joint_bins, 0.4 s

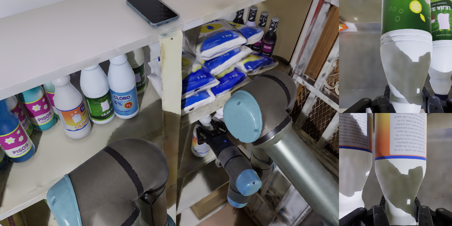R joints 102 -28 123 -272 -112 2, 571 -63 -144, 98 -16 -7, 16 99 1, 43. L joints 103 -36 127 -262 -103 3, 573 426 -125, 99 0 -17, 0 100 0, 48. Camera 20 443 712, 57 -36 -74, -54 -84 0

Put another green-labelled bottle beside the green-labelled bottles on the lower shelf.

127 130 127 127 129 128 12 128 130 126 128 128 128 27
